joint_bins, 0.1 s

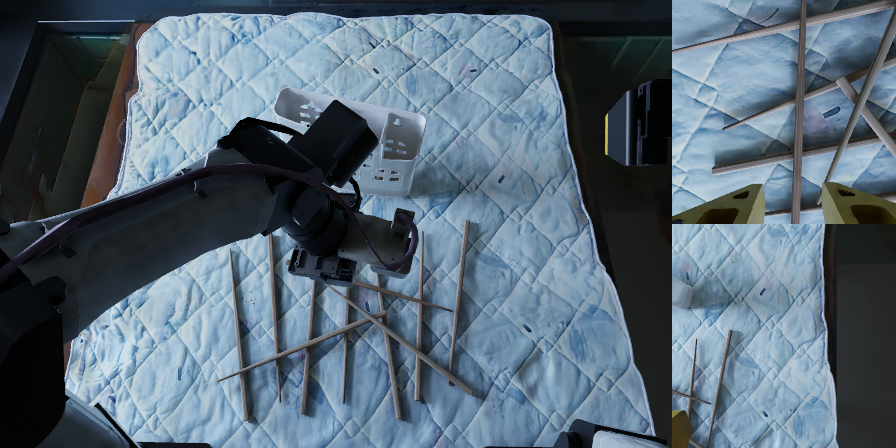R joints -12 77 97 -83 -7 -11, 277 -297 311, 47 3 -88, 3 -100 -2, 94. L joints -40 99 70 -47 15 62, 244 -5 92, 0 -35 -94, -97 23 -9, 26. Camera -1 0 698, 44 2 -90, 1 -100 -2

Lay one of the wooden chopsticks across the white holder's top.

128 128 128 128 128 128 255 128 128 127 130 128 128 60
